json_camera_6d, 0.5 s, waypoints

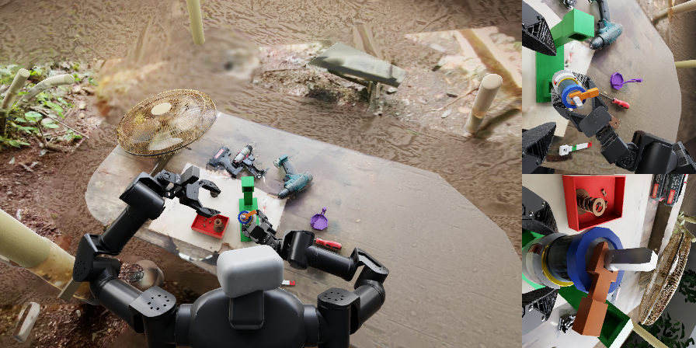R -55 193 1364, -49 -36 79, 63 -77 4, 63. L -154 110 1195, 75 32 58, 7 83 -55, 84. Camera 1357, 2 -55 -83
{"right": {"position": [-0.055, 0.193, 1.364], "rotation": [-0.597, -0.518, -0.613, 0.632, -0.774, 0.039], "gripper": 0.063}, "left": {"position": [-0.154, 0.110, 1.195], "rotation": [0.656, -0.453, -0.604, 0.068, 0.832, -0.551], "gripper": 0.084}}

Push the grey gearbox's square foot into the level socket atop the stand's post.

{"right": {"position": [-0.057, 0.169, 1.354], "rotation": [-0.762, 0.013, -0.648, 0.245, -0.920, -0.306], "gripper": 0.021}, "left": {"position": [-0.153, 0.111, 1.195], "rotation": [0.656, -0.453, -0.604, 0.068, 0.832, -0.551], "gripper": 0.085}}
